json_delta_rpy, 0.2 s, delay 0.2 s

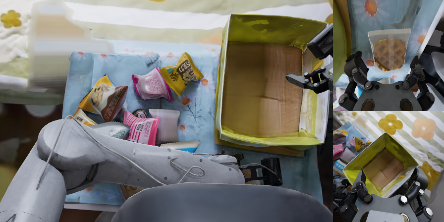R 468 -251 243, 53 52 -67, 71 -71 1, 121. L 193 -147 16, 2 -28 -96, -98 -17 3, 119. Camera 198 33 1054, 16 1 -99, 7 -100 0

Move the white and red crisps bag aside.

{"left": {"position": {"x": -1.3, "y": -0.2, "z": 25.7}, "rotation": {"roll": 0.0, "pitch": -0.1, "yaw": -0.4}, "grip": 1.00}}
